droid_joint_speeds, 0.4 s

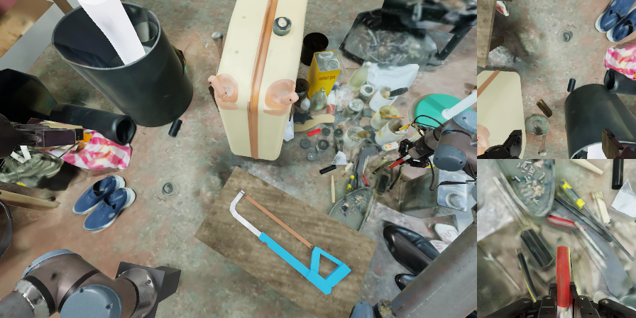R joints 66 -36 88 -135 -86 29, 653 -527 140, -9 11 -99, 79 61 -1, 16. L joints 72 -127 113 -102 -81 -16, 369 462 730, 48 0 -88, -1 100 0, 87. Camera 228 31 1129, 31 13 -94, 17 -98 -8

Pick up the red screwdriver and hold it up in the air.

[0.00, 0.00, 0.00, 0.00, 0.00, 0.00, 1.00, 0.00, 0.00, 0.00, 0.00, 0.00, 0.00, 0.00]
